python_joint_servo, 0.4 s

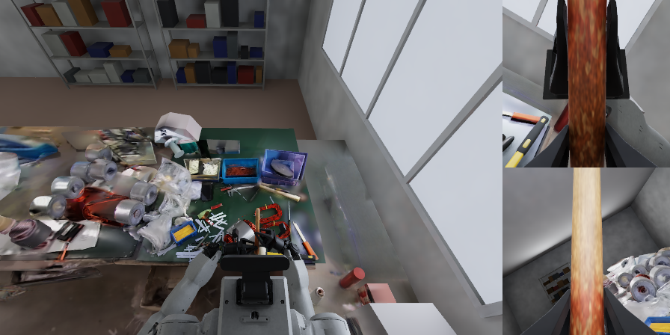R joints 12 -5 5 119 -49 -32 55, 425 -22 352, 27 83 48, 87 0 -50, 26. L joints -4 33 -23 -119 54 28 46, 384 -14 281, 7 -99 12, -86 0 50, 28. Camera -41 15 1332, 67 0 -74, 0 -100 1
right.servo_j([0.215, -0.084, 0.083, 2.075, -0.849, -0.562, 0.951])
right.gripper.move(0.026)
left.servo_j([-0.066, 0.570, -0.408, -2.071, 0.943, 0.491, 0.804])
left.gripper.move(0.028)

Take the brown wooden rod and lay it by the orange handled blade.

right.servo_j([0.218, -0.081, 0.079, 2.074, -0.843, -0.564, 0.957])
right.gripper.move(0.000)
left.servo_j([-0.066, 0.570, -0.409, -2.071, 0.942, 0.490, 0.804])
left.gripper.move(0.056)
